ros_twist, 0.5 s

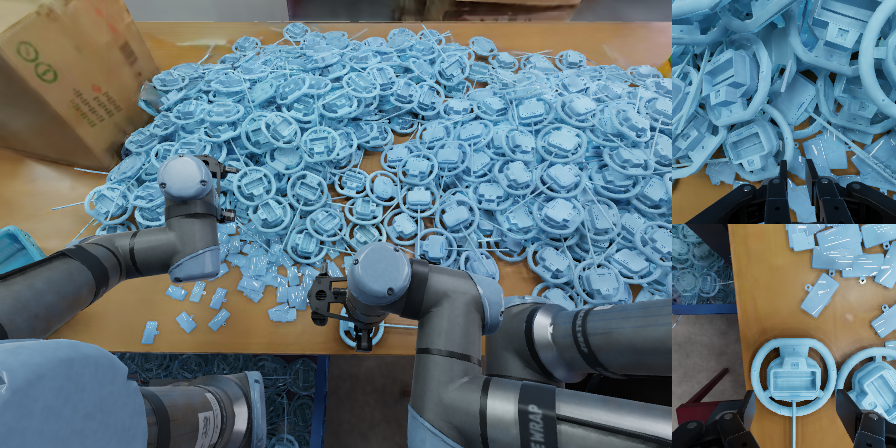R 192 -64 72, 0 0 -100, 100 -8 0, 74. L 428 301 67, 25 26 -93, 1 -97 -26, 20. Camera 60 -13 762, 46 0 -89, 0 -100 0

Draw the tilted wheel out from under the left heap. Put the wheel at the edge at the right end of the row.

right_twist: {linear: {x: 0.000, y: 0.000, z: -0.062}, angular: {x: 0.00, y: 0.00, z: 0.00}}
right_gripper: {position: 0.075}
left_twist: {linear: {x: 0.016, y: 0.014, z: -0.042}, angular: {x: 0.00, y: 0.00, z: 0.00}}
left_gripper: {position: 0.020}
